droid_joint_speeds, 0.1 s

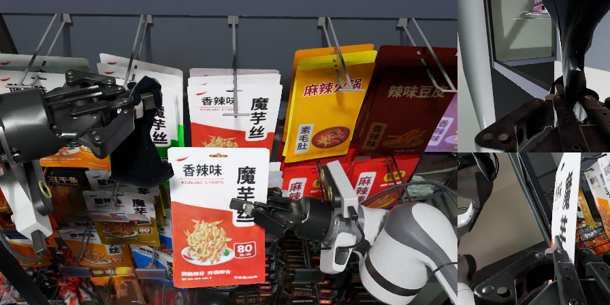R joints 30 -60 -32 -158 79 111 98, 311 -42 694, 11 97 20, 91 -2 -41, 8. L joints -53 -65 15 -119 -21 134 31, 267 73 979, 45 -89 -10, 89 45 3, 10. Camera -119 -14 1326, 65 -2 -76, -1 -100 2

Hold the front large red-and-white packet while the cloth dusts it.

[-0.05, -0.18, 0.27, -0.04, 0.04, 0.05, 0.76, 0.92, 0.00, 0.05, -0.10, -0.04, -0.06, 0.09, -0.05, 1.00]
